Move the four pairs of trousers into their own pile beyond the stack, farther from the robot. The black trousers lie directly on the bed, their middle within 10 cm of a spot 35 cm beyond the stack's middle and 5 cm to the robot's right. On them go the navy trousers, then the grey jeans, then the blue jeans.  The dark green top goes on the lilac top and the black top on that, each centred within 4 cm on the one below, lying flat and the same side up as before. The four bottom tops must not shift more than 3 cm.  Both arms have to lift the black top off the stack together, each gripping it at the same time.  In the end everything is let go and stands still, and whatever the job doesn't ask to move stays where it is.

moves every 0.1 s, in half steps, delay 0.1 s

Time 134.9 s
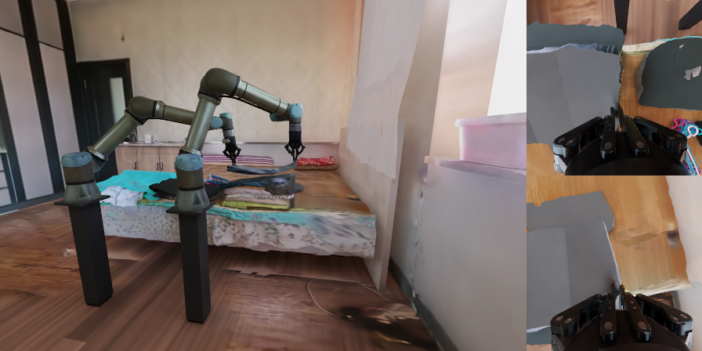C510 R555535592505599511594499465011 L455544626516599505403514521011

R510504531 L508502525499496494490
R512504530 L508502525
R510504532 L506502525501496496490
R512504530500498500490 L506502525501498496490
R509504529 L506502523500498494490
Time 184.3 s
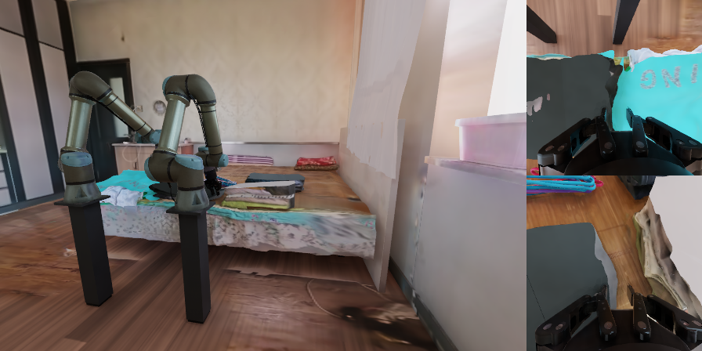C510 R426594603516597517584496446043 L324571631492600502403492522045

R500506502 L500506500
R500504502 L498504500
R500506502 L500504500
R502504501 L500506500
R502506501 L500506500
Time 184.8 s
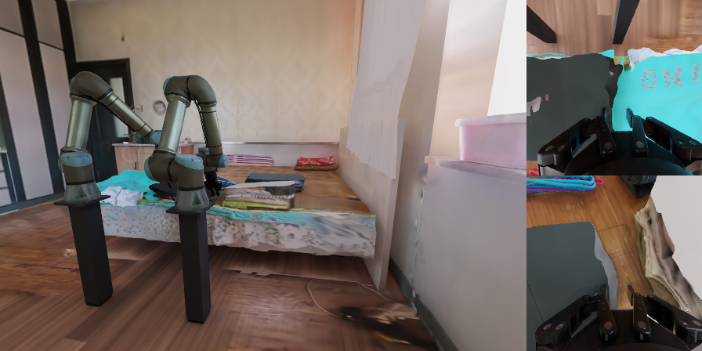C510 R426595604516597517584496446043 L324572631492600502403492522045

R502504500 L500506498
R500506500 L500504500
R500506500 L500506500
R500506500 L500506500
R500500500 L500500500
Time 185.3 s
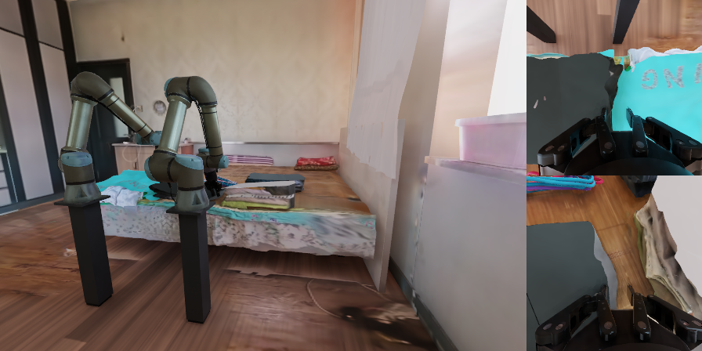C510 R426596604516597517584496446043 L324573631492600502403492522045

R500500500 L500500500
R500498500
hold
L500500502
L500502502
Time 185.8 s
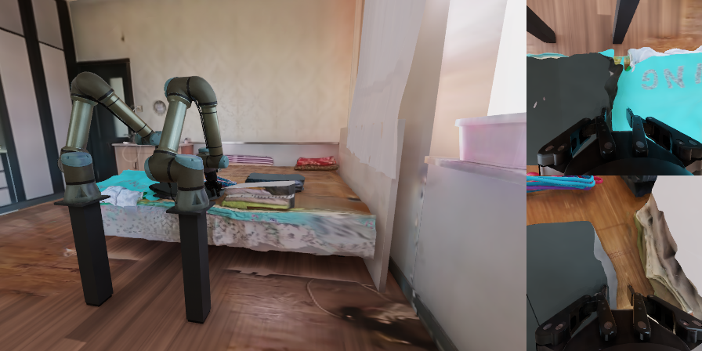C510 R426596604516597517584496446043 L324573631492600502403492522045

L500506502
L500506502
L500506500
L500504500
L500506500
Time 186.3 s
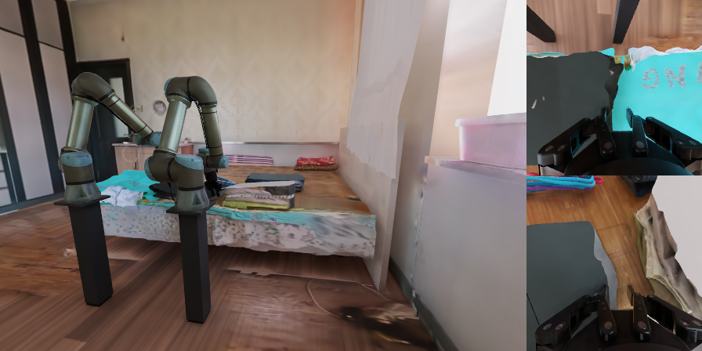C510 R426596604516597517584496446043 L324574632492600502403492522045

L500506498
L500506498
L498506499
L498508499
L498506499
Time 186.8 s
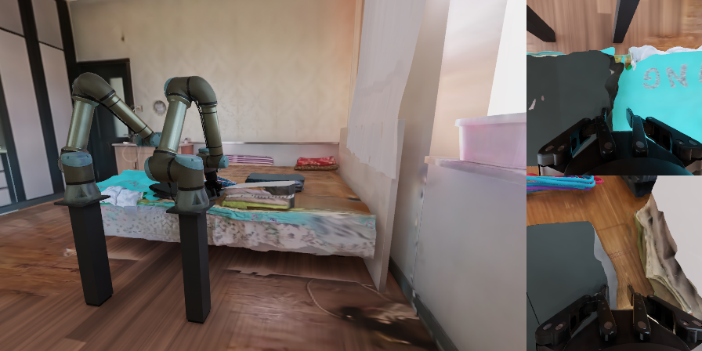C510 R426596604516597517584496446043 L324575632492600502403492522045

L498506499
L498506499
L498508499
L500500500
L500500500
